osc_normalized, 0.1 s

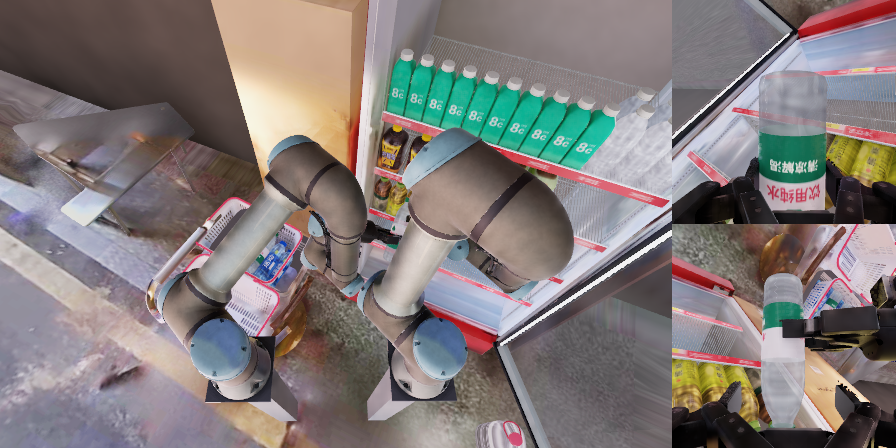R 436 -276 27, 44 46 -77, -11 88 47, 87. L 436 -221 -66, 16 -85 -51, 70 46 -55, 60. Camera -189 -9 1009, 53 -1 -85, 0 -100 0

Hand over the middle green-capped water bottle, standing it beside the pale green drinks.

[0.042, 0.034, -0.079, 0.000, 0.000, 0.000, -0.99, 0.000, 0.000, 0.000, 0.000, 0.000, 0.000, 0.52]
